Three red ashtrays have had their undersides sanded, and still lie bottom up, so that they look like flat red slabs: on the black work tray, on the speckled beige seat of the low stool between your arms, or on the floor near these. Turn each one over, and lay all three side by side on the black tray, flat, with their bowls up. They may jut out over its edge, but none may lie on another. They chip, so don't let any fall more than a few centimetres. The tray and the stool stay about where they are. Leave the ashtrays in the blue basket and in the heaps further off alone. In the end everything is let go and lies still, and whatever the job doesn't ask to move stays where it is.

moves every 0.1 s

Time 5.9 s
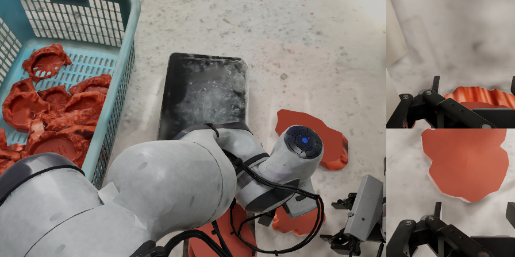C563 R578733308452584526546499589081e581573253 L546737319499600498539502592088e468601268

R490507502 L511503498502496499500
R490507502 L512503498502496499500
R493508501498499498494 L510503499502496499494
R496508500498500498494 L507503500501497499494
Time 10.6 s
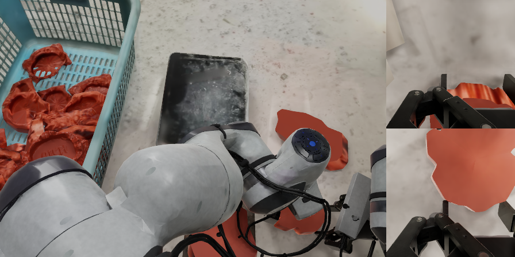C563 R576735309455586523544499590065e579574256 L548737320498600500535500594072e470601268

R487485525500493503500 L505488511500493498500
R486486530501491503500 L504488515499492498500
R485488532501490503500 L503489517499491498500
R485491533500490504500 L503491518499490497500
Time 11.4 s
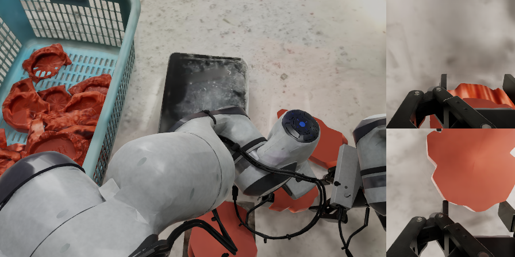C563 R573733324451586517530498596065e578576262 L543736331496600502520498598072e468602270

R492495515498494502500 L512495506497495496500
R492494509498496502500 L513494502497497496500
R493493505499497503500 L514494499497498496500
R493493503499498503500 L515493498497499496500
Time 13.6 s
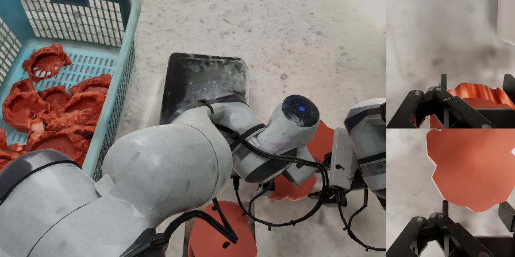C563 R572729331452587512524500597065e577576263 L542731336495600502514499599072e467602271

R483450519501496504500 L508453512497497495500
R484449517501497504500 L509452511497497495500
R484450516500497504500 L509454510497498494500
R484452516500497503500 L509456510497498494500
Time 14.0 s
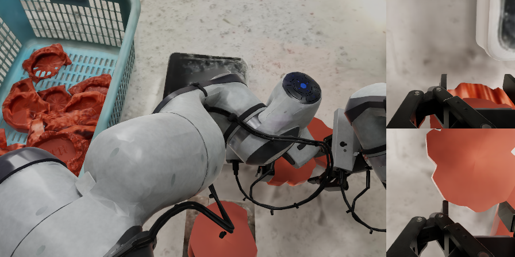C563 R570721337451586512522499598065e578574258 L540722341494600502511499599072e465599270

R481458516499497503500 L506462511497499494500
R478463517499498503500 L503467513497499494500
R472471518499498502500 L498475515497500494500
R468477520 L494481516497500493500
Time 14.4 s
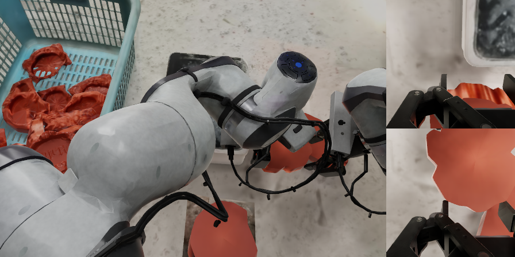C563 R566713343449585512520498598065e577574255 L536715347494600502509498600072e462597270

R465481521 L491486517497501493500
R464486522 L490488518497501493500
R463490522 L490488519498501493500
R463494522 L489488520498501493500
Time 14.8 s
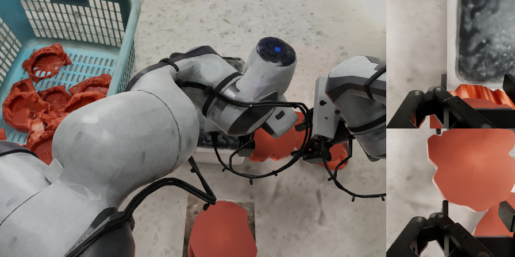C563 R558710350449586511519498598065e575574257 L528714354494600501508500600072e459597272

R463495523 L489488520498502493500
R463496523 L489488521499502493500
R463497524 L489488522499502493500
R464498524 L490489522499502493500
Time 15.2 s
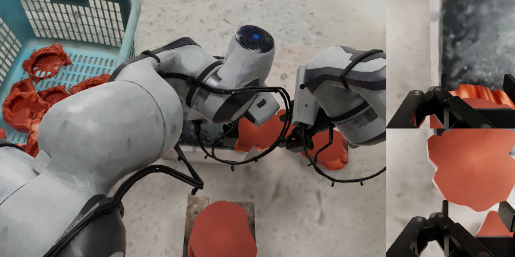C563 R549710357450586510519499598065e573576262 L519714360493600500508500600072e456597274

R466500523 L492492521499502493500
R468502522 L495494520499502493500
R474506519 L500498517499502493500
R479508516 L505502514499502492500
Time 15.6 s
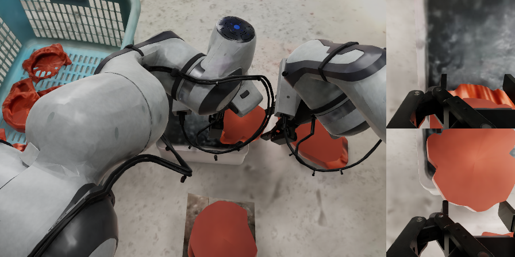C563 R542711362449585510518500598065e570578267 L511715365493600500507500600072e454597276

R486508511 L512504510499503492500
R490507509 L517504507500503492500
R493503507 L519502505500503492500
R494499506 L520500504500502492500
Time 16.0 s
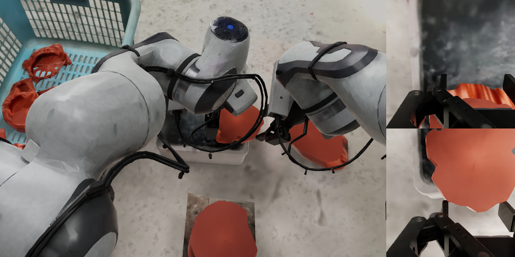C563 R540715363449586509519501598065e569580270 L510717366493600500508501600072e454598277

R497497506 L517501503500502493500
R500497505 L514501504499502493500
R502497505 L512501504499502493500
R505497504 L509501504499502493500
R505497504 L509501504499502493500
R505497504 L509500504500502493500
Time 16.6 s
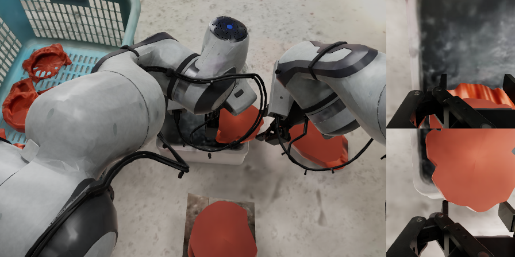C563 R540715363449586509519501598065e569580271 L510717367494600500508501600072e453598277

R505497504 L509500504500502493500
R505497504 L509500504500502493500
R505497504 L509500504500502493500
R505497504 L509500503499501493500
R505497504 L509500503499501493500
R505497504 L509500503499501493500
R505497503 L509500503499502493500
R505497503 L509500503500502493500
R505497503 L509500503500502493500
R505497503 L509500503500501494500
R505497503 L509500503500501494500
R506497502 L505500503500501495500
R507498500501500500500 L502500502500501496500
R512498498 L497499502500500498500
R517498497501499500500 L492499502500500500500
R521496497509492502500 L492499502
R526495497517486504500 L492499502
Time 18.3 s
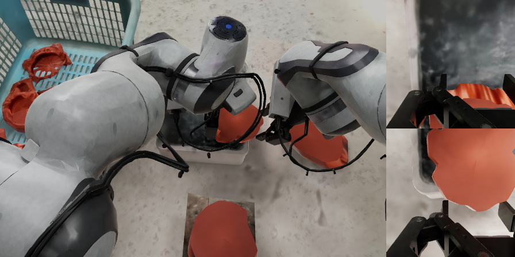C563 R540715363448585510515497599065e569580271 L510717367494600500508500600072e453598277

R527493497527478506512 L492499502
R528491497532474507512 L493498502
R527491498527479505512 L493498502
R528490499530478505509 L493498502500500497500
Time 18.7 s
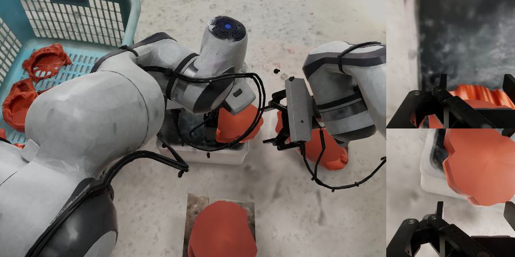C563 R542714363437575518492471595077e572580271 L509717367494600500508500600072e453598277

R528489500533476505508 L495498501499501495500
R525491501539472506512 L497498499499501493500
R525495500541470507500 L497497496498501491500
R523500501542469507500 L498496494498501490500
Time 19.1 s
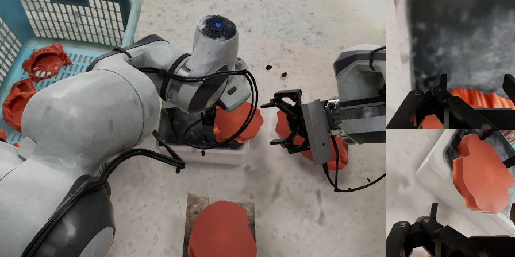C563 R542711362423560521470437571089e575581274 L508718369499600501508499600072e452598278

R521503503542469508500 L499494492497502489500
R519505506542470508500 L500492491497502489500
R518507508541470507500 L501491491497502489500
R518508508534475505500 L501492491498501491500
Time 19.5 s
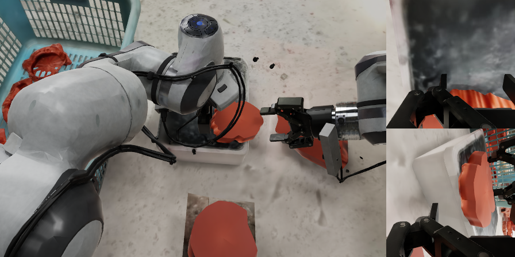C563 R540711362411542516463411527089e580587283 L508718369508600500508499600072e449597278

R518508505527480503500 L501492491498501492500
R515507502516487500500 L501493491498501494500
R511504500509492498500 L501493491498501496500
R505502498504495497500 L501493491499501497500
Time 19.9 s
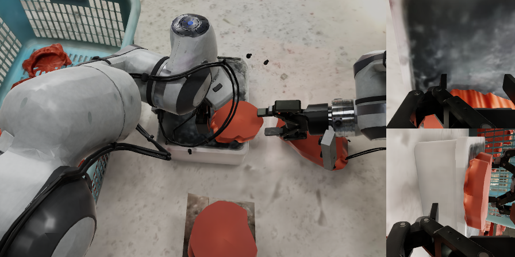C563 R538713364407535512466406507089e581592289 L508717369511599499508500600072e448596278

R501500498502497497500 L502493491499501497500
R498501499501498496500 L501494492499501497500
R497503500501499496500 L499496495
R497504502501501495500 L498498498
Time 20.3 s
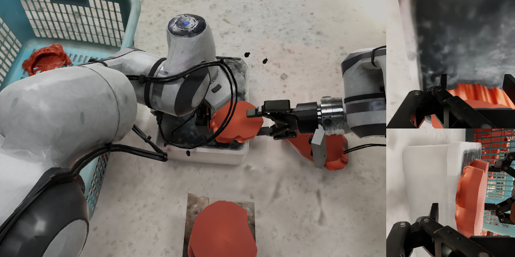C563 R531712363406534508466406504089e580593290 L509716367514599498509500600072e446595277

R497504504501502495500
R501503505501503495500
R505503505500503496500 L502502501
R512502504500503496500 L502501501
